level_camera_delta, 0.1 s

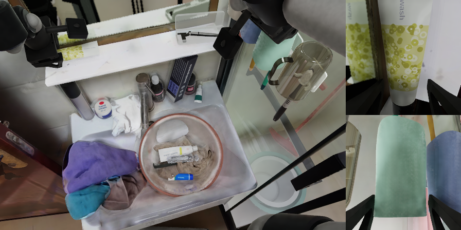R 202 325 380, 60 74 31, -49 3 87, 63. L -310 476 439, -5 95 30, 29 30 -91, 53. Camera 954, -1 88 48, 100 1 0

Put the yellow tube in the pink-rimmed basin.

R503505499499500500499 L500500500500500500501
